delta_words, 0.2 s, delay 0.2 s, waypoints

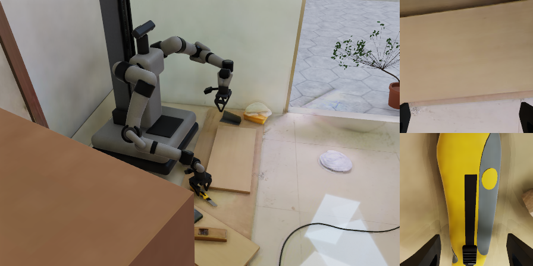R 11 1276 1328, 11 99 -13, 77 0 64, 53. L 132 1009 1744, 2 100 -2, 31 1 95, 89. Camera 1309, 0 56 83, 100 0 0

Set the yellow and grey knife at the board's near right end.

R right 1 down 10 near 1 cw 1 open 1
